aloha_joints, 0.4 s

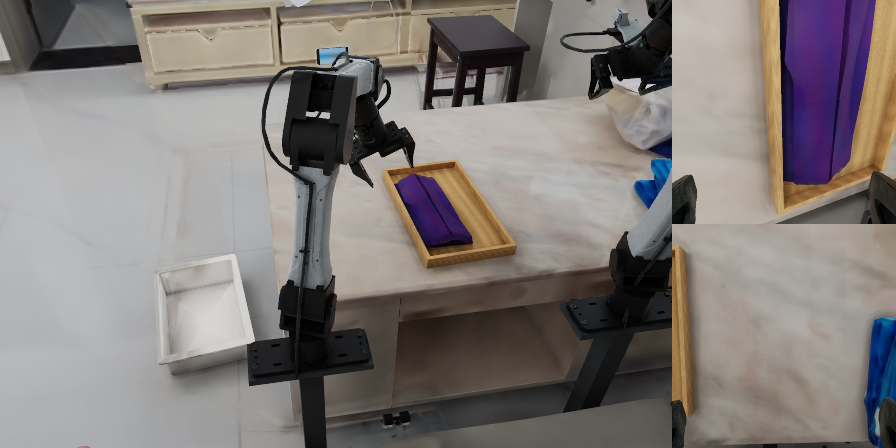R joints -13 77 99 -84 -6 -11, 275 -338 299, 48 0 -88, -1 -100 0, 98. L joints -24 108 93 -65 20 -29, 337 78 124, 1 -38 -92, 5 -92 38, 88. Camera -625 332 789, 77 -11 -63, -15 -99 -1
[-0.418, 1.886, 1.618, -1.130, 0.353, -0.499, 0.89, -0.234, 1.345, 1.720, -1.461, -0.103, -0.193, 1.00]

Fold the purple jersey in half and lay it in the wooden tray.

[-0.412, 1.898, 1.615, -1.123, 0.353, -0.497, 0.90, -0.234, 1.345, 1.720, -1.461, -0.103, -0.193, 1.00]
